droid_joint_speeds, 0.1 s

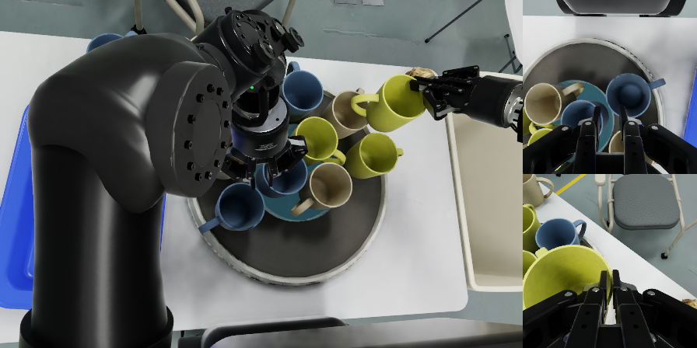R joints 51 -49 27 75 64 -29 -22, 475 -248 245, 49 45 -75, 68 -73 1, 8. L joints -116 0 47 -71 -41 -46 40, 283 49 242, -32 -24 -92, -15 97 -20, 25. Camera 149 207 874, 21 -24 -95, 0 -97 24

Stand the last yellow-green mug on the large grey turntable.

[0.21, 0.10, -0.17, 0.32, -0.31, 0.09, -0.42, 1.00, -0.41, 0.08, 0.14, -0.38, -1.24, 0.63, 0.05, 0.71]
